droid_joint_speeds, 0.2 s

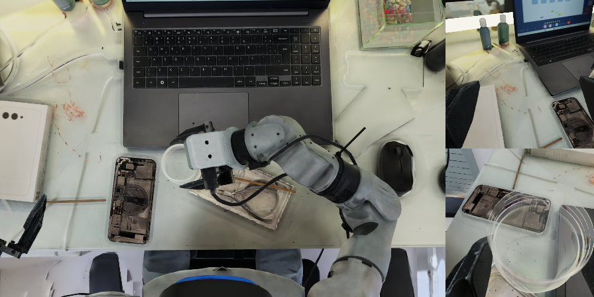R joints -50 -31 35 -22 30 48 56, 207 64 85, -20 84 -51, 98 22 -3, 63. L joints 15 46 93 -44 -38 81 -79, 166 283 188, 89 -37 -28, -37 -93 4, 82. Camera 161 6 862, 9 -1 -100, 0 -100 1

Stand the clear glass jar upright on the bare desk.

[-0.03, 0.10, 0.10, 0.09, -0.06, -0.06, 0.01, 0.44, 0.00, 0.00, 0.00, 0.00, 0.00, 0.00, 0.00, 0.00]
